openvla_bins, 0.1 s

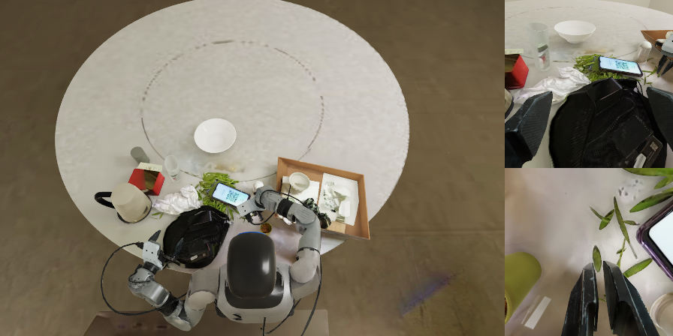R 9 190 1158, -23 56 80, -43 -79 43, 7. L -285 239 967, 34 -68 65, 94 28 -20, 82. Camera 1140, 0 -48 -88

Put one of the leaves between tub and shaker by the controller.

128 128 128 128 128 128 7 128 128 128 128 128 128 255
